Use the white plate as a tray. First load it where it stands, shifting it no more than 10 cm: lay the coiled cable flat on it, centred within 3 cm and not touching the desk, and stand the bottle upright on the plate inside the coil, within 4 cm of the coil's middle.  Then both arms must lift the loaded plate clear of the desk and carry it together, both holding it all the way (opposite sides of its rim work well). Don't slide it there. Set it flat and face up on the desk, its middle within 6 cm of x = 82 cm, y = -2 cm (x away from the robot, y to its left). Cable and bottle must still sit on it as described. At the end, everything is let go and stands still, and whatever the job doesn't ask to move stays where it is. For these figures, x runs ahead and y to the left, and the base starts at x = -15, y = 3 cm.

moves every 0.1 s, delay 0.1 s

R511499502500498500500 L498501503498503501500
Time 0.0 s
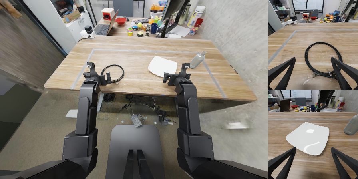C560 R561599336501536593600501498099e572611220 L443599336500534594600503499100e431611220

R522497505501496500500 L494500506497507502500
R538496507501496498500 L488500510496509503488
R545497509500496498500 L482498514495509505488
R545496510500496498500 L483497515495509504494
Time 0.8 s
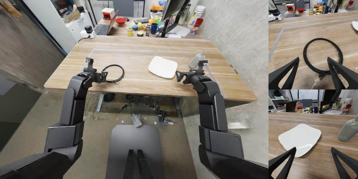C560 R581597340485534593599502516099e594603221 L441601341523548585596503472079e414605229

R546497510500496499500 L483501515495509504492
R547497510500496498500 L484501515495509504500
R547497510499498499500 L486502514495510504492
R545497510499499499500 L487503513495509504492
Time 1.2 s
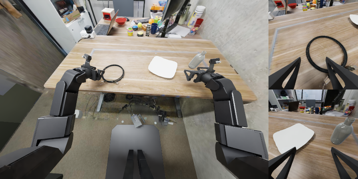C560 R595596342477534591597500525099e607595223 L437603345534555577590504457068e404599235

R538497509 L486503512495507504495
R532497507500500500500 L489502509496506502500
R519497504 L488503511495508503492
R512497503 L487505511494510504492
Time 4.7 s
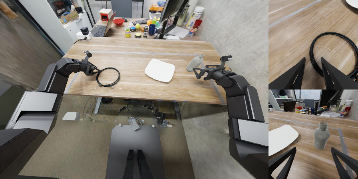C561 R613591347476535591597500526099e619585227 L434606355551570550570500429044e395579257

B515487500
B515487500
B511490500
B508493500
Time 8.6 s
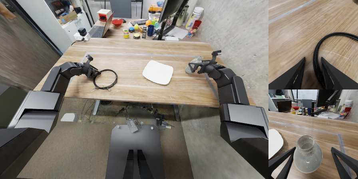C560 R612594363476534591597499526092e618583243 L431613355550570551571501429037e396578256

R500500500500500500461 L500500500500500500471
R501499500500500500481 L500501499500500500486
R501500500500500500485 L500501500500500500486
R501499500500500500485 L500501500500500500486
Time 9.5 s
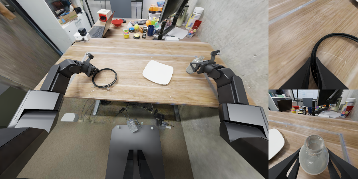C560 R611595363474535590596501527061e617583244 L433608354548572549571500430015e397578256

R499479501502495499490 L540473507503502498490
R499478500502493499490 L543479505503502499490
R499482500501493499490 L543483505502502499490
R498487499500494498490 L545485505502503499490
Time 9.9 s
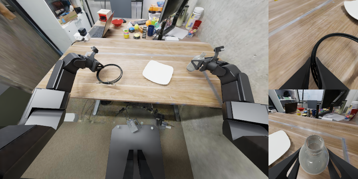C560 R609588363466534588593501535061e619581245 L445600357549572550572500431015e402581260

R497490499500494499490 L544486506502502499490
R496490498500493499490 L543488505
R497490499500493499490 L543490504502502499490
R496490499500493499490 L543491505
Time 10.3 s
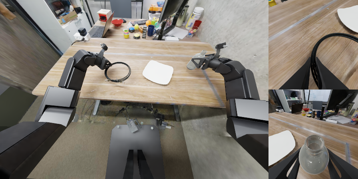C560 R606584363458533584589500545061e622578247 L460597358549571550571499430015e410584265

R495492499499494499490 L542490505
R494494499499493499490 L544491505
R493494498500493499490 L544492505
R495495499500494500490 L543493504
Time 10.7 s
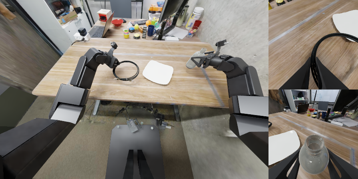C560 R602581362449534579584500554061e623575250 L475596361549571550571499430015e419587270

R492496498500493500490 L543494504
R492497498499493499490 L542495505
R493496498499494499490 L542495505
R496497499500495499490 L542497505
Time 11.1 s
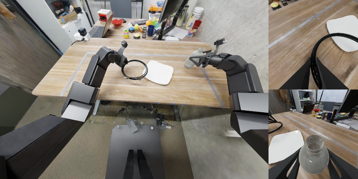C560 R597580362441534573578500563061e624573253 L489595362550571550571500429015e429588274

R497498499500496499490 L542499505
R499500499500497500490 L542500504
L541501504
R503499500 L541501505e525495513
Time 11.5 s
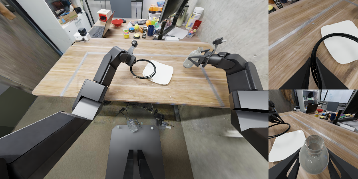C560 R594579361437534569574500567061e624572254 L504595364550571550571500429015e439588279

R503498500 L541502505
R502498500 L540505504500501501490
R502498500 L540508503
R502498499 L537509503
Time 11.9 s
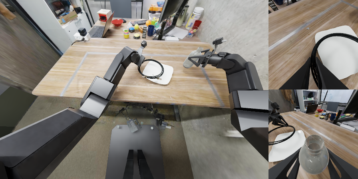C560 R595579361436534569574500568061e624572254 L518597366550571550571500429015e447587283

R503498499 L525506502
R502499500 L516508502e505494508
L512510503e501494507
L511513501
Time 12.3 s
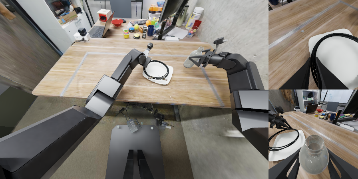C560 R595579361437534570574500567061e624571254 L528601367550570550571500429015e453585285

L507511502
L507508501
L509505500
L511504500e502495506
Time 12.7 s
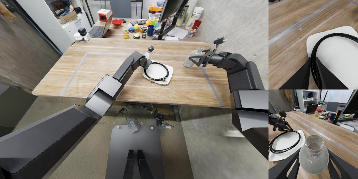C560 R595579361437534570574500567061e624571254 L529605368550571550571500429015e454584286

L511504500e501494507
L507504501
L502503502
L501502502
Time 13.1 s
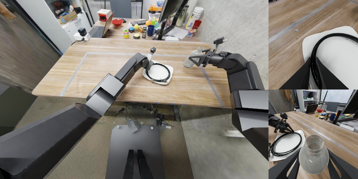C560 R595579361437534570574500567061e624571254 L532607367550571550570500429015e454583287

L501499501
L501498501
L501498501
L501498501
L501498501
L502498501
L501498501
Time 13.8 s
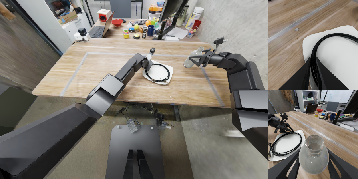C560 R595579361437534570574500567061e624571254 L532608368550571550571500429015e454583287

L501500500
hold
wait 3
L501500499499500500514
L501500499499500500513
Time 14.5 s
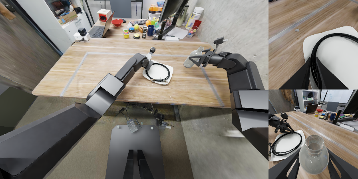C560 R595579361437534570574500567061e624571254 L532607368550571550571500429015e454583288

L501500500500500500512
hold
hold
hold
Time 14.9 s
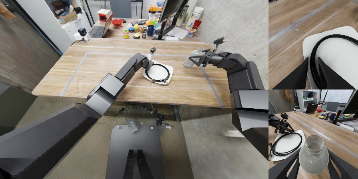C560 R595579361437534570574500567061e624571254 L532607368550571550570500429027e454583288

hold
R489500498500498500490
R478499497500496500490
R466498495500494499490 L500493500
R457498494501492500490 L500486501
R454498494501491501490 L500480501
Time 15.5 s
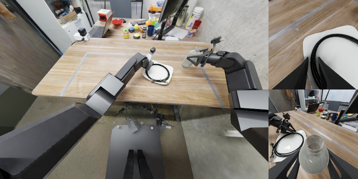C560 R589578361435535567571499570061e623572255 L532607368549572549571500429027e455583288

R457500494500491500490 L500476503500498496500e494493507
R457500493501491500490 L498476504498496493500e494494506
R458499494501492501490 L494481505498496495500
R457499494501492501490 L489487506495495492500
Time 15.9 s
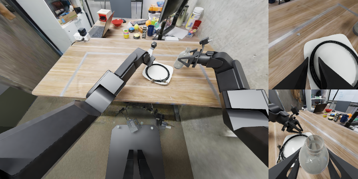C560 R574579359428536560564500577061e619575258 L533599368552570549573494432027e454581290

R457500494501492500490 L485490509493493491500
R458500495502492500490 L483492511494492491500
R459503495502492500490 L483495503494493491500
R460508495501492500490 L480499496494493491500e485509491
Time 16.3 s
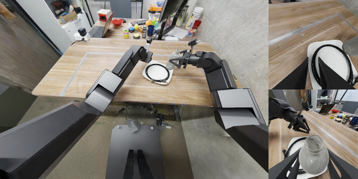C560 R560581357423535553556500583061e614578261 L529595371556568547577479439027e454581289

R461509494501493501490 L482502490494493490500e484512487
R468517496501496501490 L477511486493493492500
R474526496 L478516481491493491500
R479529495 L481512483492493492500
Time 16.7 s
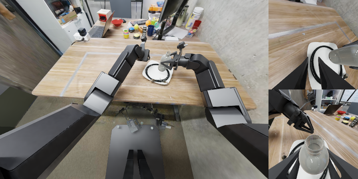C560 R547585357420534548551497586061e608582264 L526592368561564547578463449027e451584286

R488523494 L481508481492492490500
R496512496 L479507478491490487500
R499504498 L479510474490489486500
R499503498 L481510472489490486500e492522467
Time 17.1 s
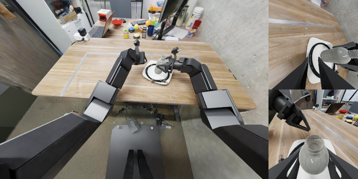C560 R543591356419534548550498587061e605585263 L520594362565560547576446464027e451592277

R499503498 L484506473490491486500e493519468
R499503498 L482505474492491488500
R499503498 L480509474490489486500
L483511472489489486500
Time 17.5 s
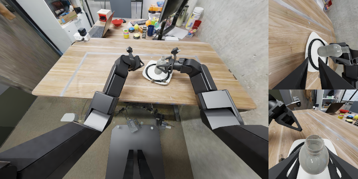C560 R543592355419534547550499587061e605585263 L514595353570553548567428483027e450598266

L491507481494494491500e496510477
L498505483496496492500e497508481
L494510483494495494500
L492513482493494492500
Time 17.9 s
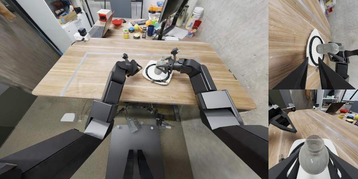C560 R543592355419534547550499587061e605585262 L512596347572548550557418496027e451603257

L493513486495496494500
L501509491497498496500e495503490
L503508496498498497500e493501496
L502512495
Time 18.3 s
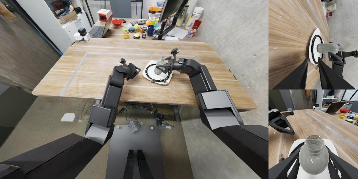C560 R543592355419534547550499587061e605585262 L511599345573544552550413504027e452605252

L499513496498499499500
L500516496497498499500
L501518495496498499500e494502494
L500517493496499499500e490501495
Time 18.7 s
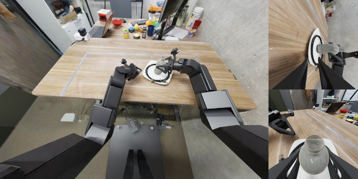C560 R543592355419534547550499587061e605585262 L513600345573543553548412505027e452605252

L498513493497501501500
L492512495
L492511496
L494510496
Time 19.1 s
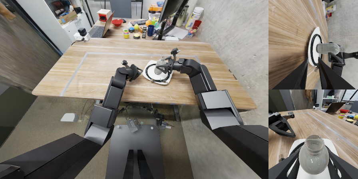C560 R543592355419534547550499587061e605585262 L514601345574542553546412507027e451604252

L494510496
L495509496
L498507496
L500503498
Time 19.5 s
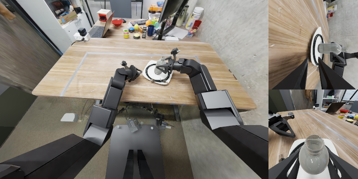C560 R543592355419534547550499587061e605585262 L513603344573544552547412507027e450605252

hold
hold
hold
R500500500500500500540
R500500500500500500540
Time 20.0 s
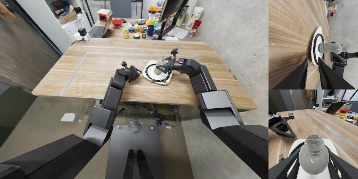C560 R543592355419534547550499587065e605585262 L513603344573544552547412508027e450605251

R500500500500500500531
R500500500500500500511
hold
hold
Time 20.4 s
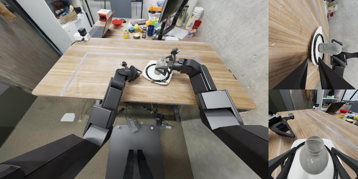C560 R543592355419534547550499587099e605585262 L513603344573544552547412508027e450605251

hold
R510496494
R521492489
R528490485497501501500
R536489487494504501500
R535490488491505502500
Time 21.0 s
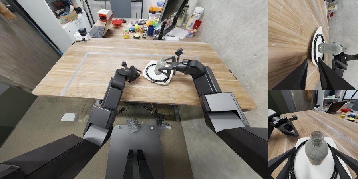C560 R548590351417534545550505587099e609584258 L513603344573544552547412508027e450605251

R532491486487506504500
R533494487485507504486
R532494486485506504486
R532496488485506504470
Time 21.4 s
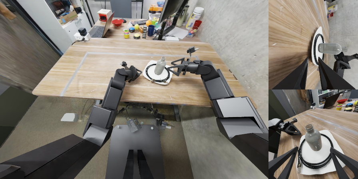C560 R560587346418536545556527579089e617580252 L513603344573544552547412508027e450605251

R533496490486506504479
R534497491485506505467
R535499492485507505480
R536502495485507504476
